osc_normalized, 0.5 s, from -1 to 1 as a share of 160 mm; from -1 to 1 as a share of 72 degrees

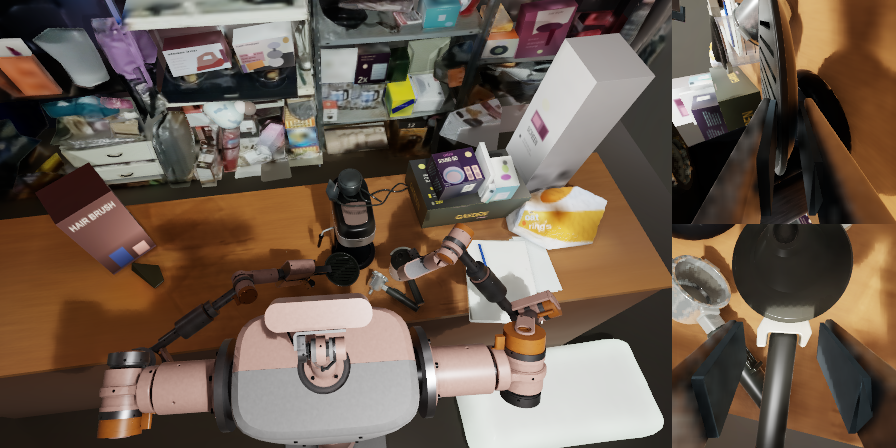R 374 -278 137, 32 11 -94, 36 -93 1, 37. L 412 -6 89, 24 -87 -42, 4 44 -89, 10. Camera -150 -23 1301, 52 -2 -85, -6 -100 -1

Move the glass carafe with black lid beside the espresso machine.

[-0.174, -0.037, -0.010, -0.024, 0.078, -0.040, -0.43, -0.063, 0.083, 0.014, -0.002, -0.003, -0.033, 1.00]
